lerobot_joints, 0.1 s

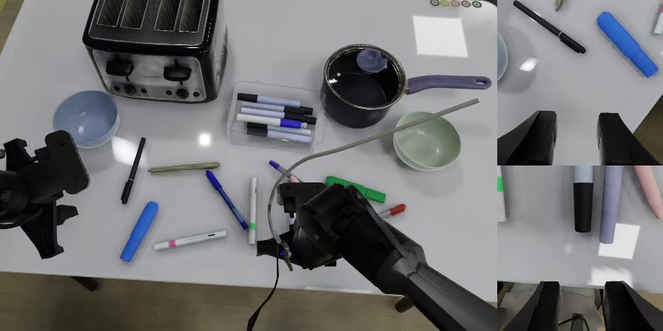R joints 39 94 -65 2 60 38, 231 -99 82, -2 3 -100, 6 -100 -3, 27. L joints -3 80 -66 0 66 58, 284 265 184, 31 -3 -95, -87 -40 -27, 25. Camera 111 -14 692, 42 1 -91, 3 -100 0
{"right_j1.pos": 39.1, "right_j2.pos": 93.7, "right_j3.pos": -64.7, "right_j4.pos": 2.2, "right_j5.pos": 60.4, "right_j6.pos": 37.8, "right_grip.pos": 31, "left_j1.pos": -3.5, "left_j2.pos": 80.2, "left_j3.pos": -66.4, "left_j4.pos": -0.1, "left_j5.pos": 66.4, "left_j6.pos": 57.7, "left_grip.pos": 29}

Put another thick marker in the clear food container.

{"right_j1.pos": 40.2, "right_j2.pos": 94.6, "right_j3.pos": -63.4, "right_j4.pos": 0.5, "right_j5.pos": 58.8, "right_j6.pos": 40.2, "right_grip.pos": 31, "left_j1.pos": -3.5, "left_j2.pos": 80.2, "left_j3.pos": -66.4, "left_j4.pos": -0.1, "left_j5.pos": 66.4, "left_j6.pos": 57.7, "left_grip.pos": 30}
